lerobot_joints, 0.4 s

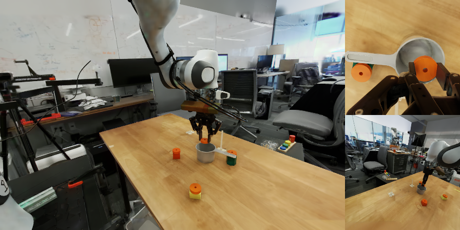R joints -6 38 12 -108 -13 144 -11, 624 56 102, -2 0 -100, -40 91 1, 36. Camera 205 -357 403, 51 80 -31, 83 -55 -6
{"j1.pos": -6.4, "j2.pos": 37.8, "j3.pos": 11.6, "j4.pos": -108.0, "j5.pos": -12.5, "j6.pos": 143.8, "j7.pos": -11.0, "grip.pos": 40}

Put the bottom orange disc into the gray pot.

{"j1.pos": -5.2, "j2.pos": 44.0, "j3.pos": 9.9, "j4.pos": -106.2, "j5.pos": -14.0, "j6.pos": 149.0, "j7.pos": -10.2, "grip.pos": 0}
